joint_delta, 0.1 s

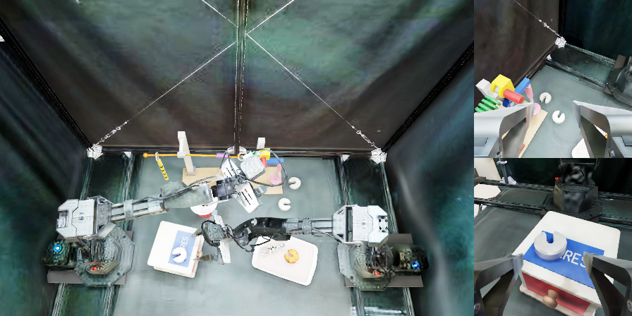R joints -8 20 12 -70 -20 60, 7 133 156, -20 89 -41, 97 23 1, 64. L joints 9 9 -21 23 51 -28, 156 -68 371, 43 -70 -57, -86 -52 -1, 41. Camera -210 14 1242, 45 -1 -89, 1 -100 2

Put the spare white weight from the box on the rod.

R485519475453452532501 L500500500500500500499
